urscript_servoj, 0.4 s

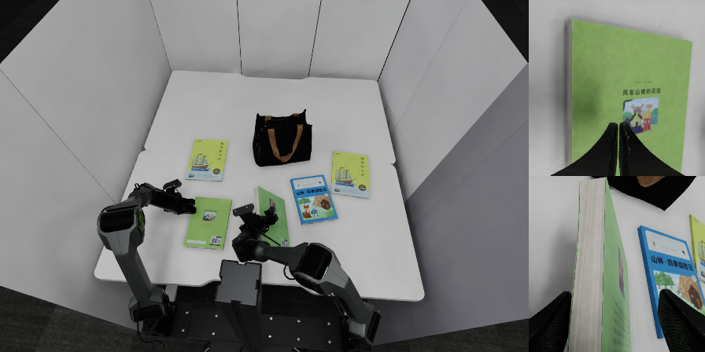R joints 65 126 -80 -72 64 85, 353 6 121, 81 -23 -54, 12 -84 53, 59. L joints 17 114 -64 -48 51 46, 374 285 60, 19 -53 -82, 0 -84 55, 0. Camera -127 -21 1084, 56 3 -83, 8 -100 1
servoj([1.1343, 2.1978, -1.3911, -1.2508, 1.1129, 1.4784]) # right
rq_move(104) # right
servoj([0.2907, 1.9934, -1.1104, -0.8292, 0.8838, 0.8108]) # left
rq_move(255) # left

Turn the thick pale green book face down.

servoj([1.1818, 2.3832, -1.4528, -1.3533, 1.1328, 1.6203]) # right
rq_move(12) # right
